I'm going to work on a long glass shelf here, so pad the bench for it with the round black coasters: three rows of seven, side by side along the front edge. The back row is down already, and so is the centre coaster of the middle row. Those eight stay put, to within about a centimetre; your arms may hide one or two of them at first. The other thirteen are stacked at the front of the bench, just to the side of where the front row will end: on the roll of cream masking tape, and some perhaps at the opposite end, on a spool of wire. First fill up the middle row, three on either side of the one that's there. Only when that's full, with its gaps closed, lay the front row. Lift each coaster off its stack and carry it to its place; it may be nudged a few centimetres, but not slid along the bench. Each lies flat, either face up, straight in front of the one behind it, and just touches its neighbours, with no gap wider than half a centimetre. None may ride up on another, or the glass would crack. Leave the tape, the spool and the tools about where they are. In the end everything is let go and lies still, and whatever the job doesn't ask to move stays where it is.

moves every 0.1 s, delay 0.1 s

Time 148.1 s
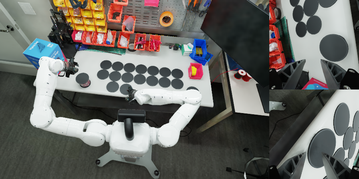C561 R496796406463579549452438563031e597719355 L396747432519585550470553421031e385704317

R499499498
R497497495
R497499495
R496501498
R498502501
R498502502
R497502503
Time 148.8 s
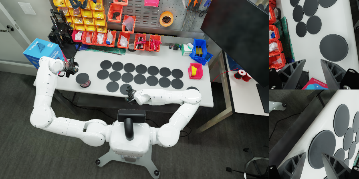C561 R495796406463579549452439563031e596718355 L396747432519585550470553421031e385704317

R496501503
R496501503
R496500503
R496500504
R496500504
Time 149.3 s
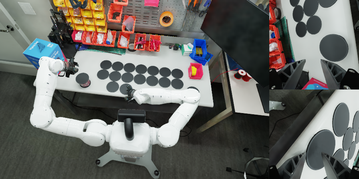C561 R494797408463579549452438562031e595719356 L396747432519585550470553421031e385704317

R496500504
R495500503
R497500502
R498500500
R501496496
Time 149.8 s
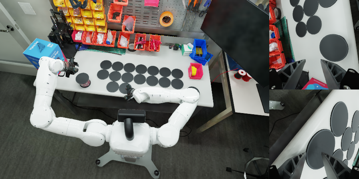C561 R493797410463579549452438562031e594718357 L396747432519585550470553421031e385704317

R503492493
R507483496
R510476500e510484491
R520477505e517485484
R530483507
